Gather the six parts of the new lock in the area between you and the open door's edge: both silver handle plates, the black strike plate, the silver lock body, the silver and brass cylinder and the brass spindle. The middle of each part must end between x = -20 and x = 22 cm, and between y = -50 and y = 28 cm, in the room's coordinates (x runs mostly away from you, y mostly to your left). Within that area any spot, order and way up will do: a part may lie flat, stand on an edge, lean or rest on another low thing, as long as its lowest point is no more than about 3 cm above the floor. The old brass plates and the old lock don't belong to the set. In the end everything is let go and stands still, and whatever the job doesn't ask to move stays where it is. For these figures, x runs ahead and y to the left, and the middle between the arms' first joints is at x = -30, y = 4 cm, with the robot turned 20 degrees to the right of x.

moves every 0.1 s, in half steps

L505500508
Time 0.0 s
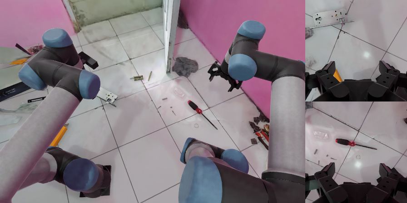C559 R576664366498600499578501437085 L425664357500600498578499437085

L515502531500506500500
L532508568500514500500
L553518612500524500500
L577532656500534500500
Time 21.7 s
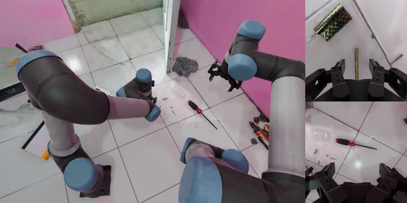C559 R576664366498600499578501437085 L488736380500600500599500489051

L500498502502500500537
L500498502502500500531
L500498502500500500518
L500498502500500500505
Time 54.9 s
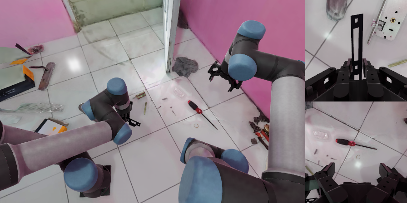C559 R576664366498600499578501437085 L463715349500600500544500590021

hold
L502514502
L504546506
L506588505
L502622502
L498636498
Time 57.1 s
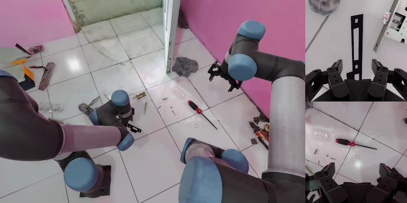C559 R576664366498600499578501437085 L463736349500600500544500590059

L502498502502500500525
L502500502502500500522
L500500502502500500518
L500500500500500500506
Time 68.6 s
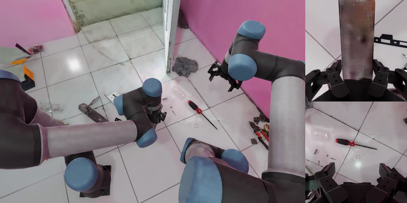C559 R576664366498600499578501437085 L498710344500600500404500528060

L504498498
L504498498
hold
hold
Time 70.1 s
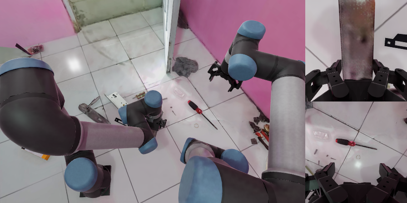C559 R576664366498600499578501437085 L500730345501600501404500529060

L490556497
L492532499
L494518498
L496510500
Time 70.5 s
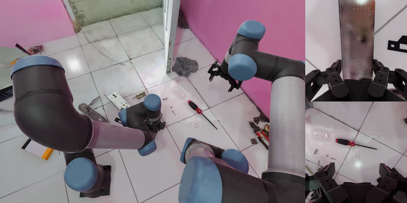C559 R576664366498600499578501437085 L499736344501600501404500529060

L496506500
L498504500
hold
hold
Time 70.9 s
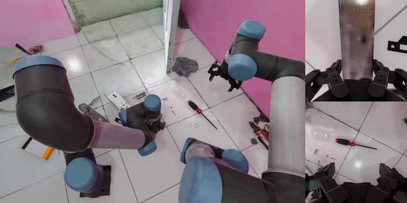C559 R576664366498600499578501437085 L499737344500600500404500529060

L500500500498500500525
L500498500500500500525
L500486500500500500525
L502474500500500500525
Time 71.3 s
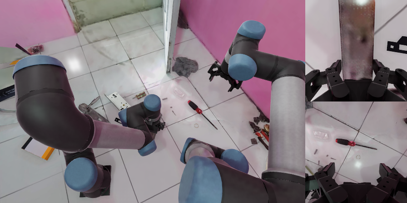C559 R576664366498600499578501437085 L498737344500600500404500529061

L502462500500500500524
L504454502500500500508
L504448502
L504450502
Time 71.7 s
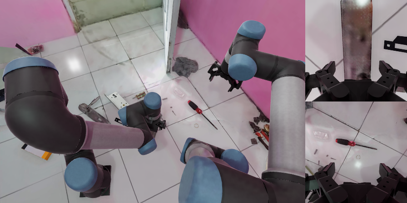C559 R576664366498600499578501437085 L498733344499600500404499529085

L502460502
L502472500
L502482500
L504488500
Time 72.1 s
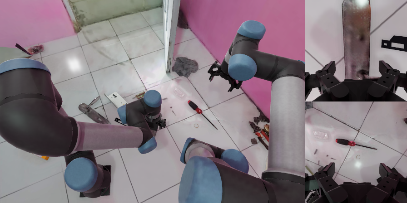C559 R576664366498600499578501437085 L498729344499600500404499529084

L504492500
L504494502
L504494502
L502496500
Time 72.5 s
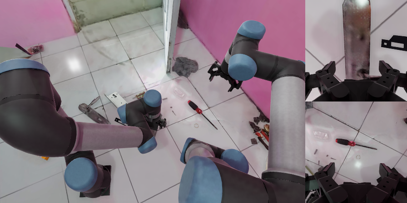C559 R576664366498600499578501437085 L499729344500600500404500529084

hold
hold
L500490506
L500462526
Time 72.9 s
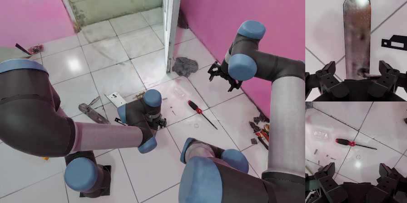C559 R576664366498600499578501437085 L499728344500600500404500529084

L496418552
L486364577
L468316597
L446280601
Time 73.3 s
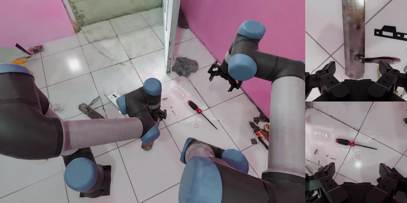C559 R576664366498600499578501437085 L498714352500600500404500529084

L450322578
L435318567
L430334554
L437360539
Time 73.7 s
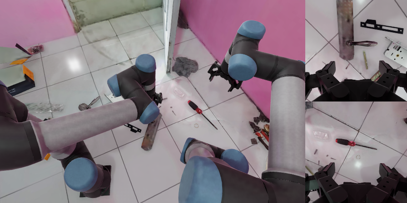C559 R576664366498600499578501437085 L491692361500600500404500529084

L452400526
L467438515
L481468508
L490486505
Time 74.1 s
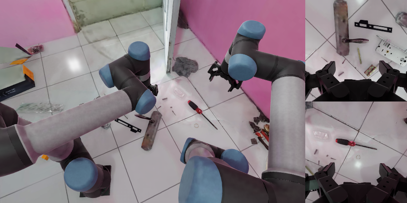C559 R576664366498600499578501437085 L486682364500600500404500529084

L494496502
hold
L502506500
L504506500
L504506500
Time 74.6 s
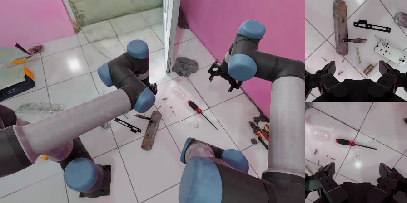C559 R576664366498600499578501437085 L486681364500600500404500529084

L504506500
L502506500
L502506498
L502504498
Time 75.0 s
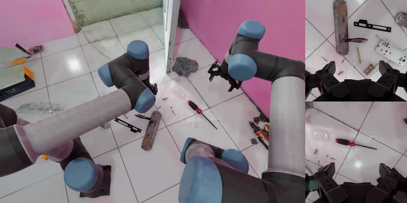C559 R576664366498600499578501437085 L486681364500600500404500528084

hold
hold
hold
hold
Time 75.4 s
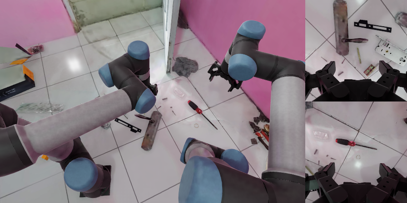C559 R576664366498600499578501437085 L486682364500600500404500529084

hold
hold
hold
hold
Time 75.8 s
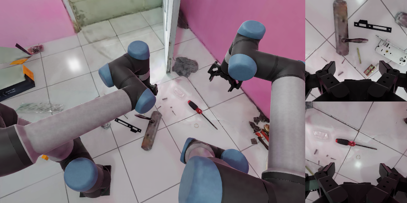C559 R576664366498600499578501437085 L486682364500600500404500529084

hold
hold
hold
hold
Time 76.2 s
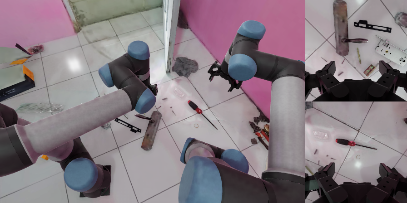C559 R576664366498600499578501437085 L486682364500600500404500529084

done
